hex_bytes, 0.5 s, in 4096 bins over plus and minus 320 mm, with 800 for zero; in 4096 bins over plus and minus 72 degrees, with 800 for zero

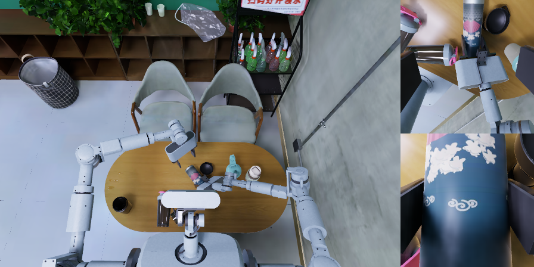R 7 1460 403, -44 84 32, 79 19 58, 65. L -69 1158 445, 12 99 -12, 77 -1 63, 87. Camera 1526, 0 89 46, 100 0 0

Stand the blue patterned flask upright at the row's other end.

85E7E7773800800800BA6800800800800800800014
